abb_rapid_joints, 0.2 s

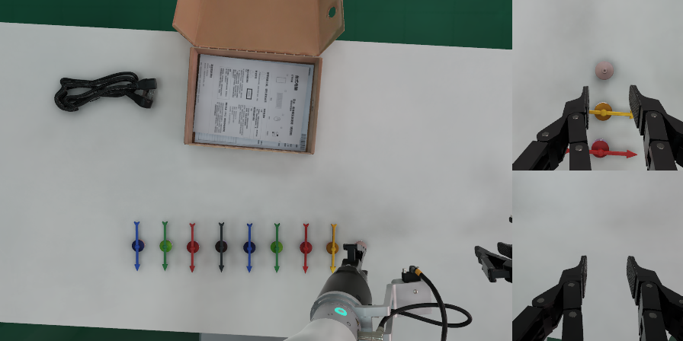R joints -50 46 63 63 -72 -81 95, 402 -368 112, 0 0 -100, 18 -98 0, 36. L joints 56 -96 -70 -71 69 54 -76, 375 -145 103, 3 -34 -94, -100 -10 0, 35. Camera 589 40 835, -7 0 -100, 2 -100 0
T_ROB_R: MoveAbsJ [-50.4,46.2,63.2,62.5,-72.4,-81.5,94.7], vmax, fine, tool0;
T_ROB_R: g_MoveTo 35.6;
T_ROB_L: MoveAbsJ [56.3,-95.8,-70.3,-70.8,68.6,54.3,-75.6], vmax, fine, tool0;
T_ROB_L: g_MoveTo 35.4;

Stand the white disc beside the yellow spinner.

Stop;
